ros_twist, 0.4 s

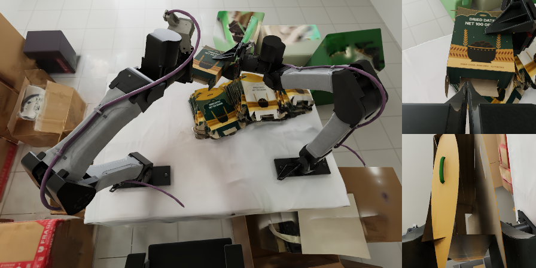R 345 16 219, 38 91 -14, -26 -4 -97, 47. L 269 114 291, 79 -45 -41, -44 -89 12, 0. Camera -176 132 776, 41 -7 -91, -8 -100 4

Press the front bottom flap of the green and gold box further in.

right_twist: {linear: {x: 0.000, y: 0.000, z: 0.000}, angular: {x: 0.00, y: 0.00, z: 0.00}}
right_gripper: {position: 0.041}
left_twist: {linear: {x: 0.016, y: -0.027, z: -0.008}, angular: {x: 0.04, y: 0.06, z: -0.02}}
left_gripper: {position: 0.000}
